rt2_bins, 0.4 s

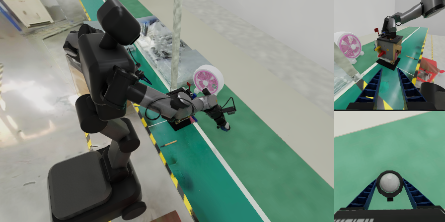R 592 -280 38, 55 -20 -81, -34 -94 0, 72. L 232 115 198, 55 -79 -28, -82 -58 1, 41. Camera -130 -892 1081, 31 62 -73, 90 -43 1

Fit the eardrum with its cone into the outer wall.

0 128 129 134 128 128 128 178 128 128 128 128 128 128 147
